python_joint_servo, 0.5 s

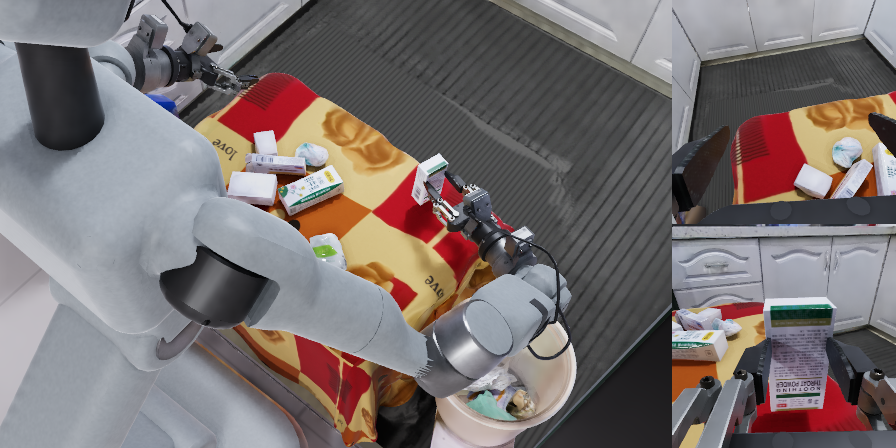R joints -26 51 -34 36 68 38 -73, 530 -174 632, 35 93 -12, 94 -35 -1, 45. L joints 87 -45 -22 -137 -53 35 -32, 425 210 769, 81 -13 -57, -15 -99 1, 100. Camera -207 -530 1810, 39 32 -86, 63 -78 0
right.servo_j([-0.455, 0.894, -0.595, 0.637, 1.185, 0.660, -1.267])
right.gripper.move(0.045)
left.servo_j([1.518, -0.781, -0.389, -2.386, -0.923, 0.603, -0.562])
left.gripper.move(0.100)

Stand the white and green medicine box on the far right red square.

right.servo_j([-0.452, 0.967, -0.577, 0.495, 1.199, 0.698, -1.334])
right.gripper.move(0.042)
